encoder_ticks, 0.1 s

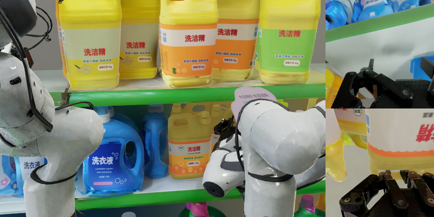R joints 99 -84 -129 -151 129 77 105, 541 -262 206, 87 -32 37, 36 93 -4, 26. L joints 1 -53 30 -152 15 127 20, 351 452 385, 45 0 -89, 4 100 2, 87. Camera -826 -28 638, 96 2 -28, 2 -100 0
3175,1092,584,328,3517,2920,3247,26,2064,1442,2391,323,2220,3492,2273,87

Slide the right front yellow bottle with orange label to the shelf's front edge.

3160,1111,575,315,3502,2928,3264,40,2064,1442,2391,323,2220,3492,2273,87
